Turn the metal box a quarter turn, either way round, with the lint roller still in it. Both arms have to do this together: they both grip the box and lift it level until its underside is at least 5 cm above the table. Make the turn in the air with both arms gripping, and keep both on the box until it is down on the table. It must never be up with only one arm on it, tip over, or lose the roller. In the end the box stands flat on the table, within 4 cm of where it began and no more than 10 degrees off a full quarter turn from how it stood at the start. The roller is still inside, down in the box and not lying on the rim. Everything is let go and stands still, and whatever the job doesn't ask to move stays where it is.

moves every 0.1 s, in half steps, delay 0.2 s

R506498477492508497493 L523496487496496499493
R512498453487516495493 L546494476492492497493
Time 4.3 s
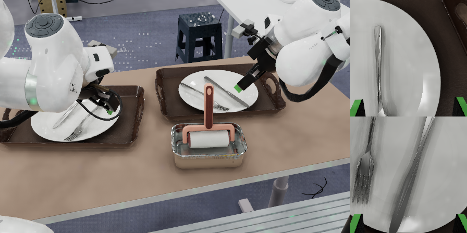C539 R549639463465582545564486576089e626529355 L445641437505586550592516464089e428528309

R514492435483520494489 L562488466490490499489
R514492435481522494495 L557488469490488499495
R509496455487516495495 L539492478494492500495
R505494455487518495494 L542494476492492499494
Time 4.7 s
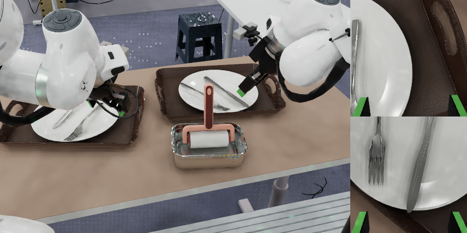C539 R550638455471587541571491570081e628530348 L454640432504588546594512468081e430528305

R506500445480524495494 L548496472490488499494
R503496454485516495494 L545492479492492499500
R500492458487516495494 L543492479492492499495
R501500448480524495494 L546496471491488497493
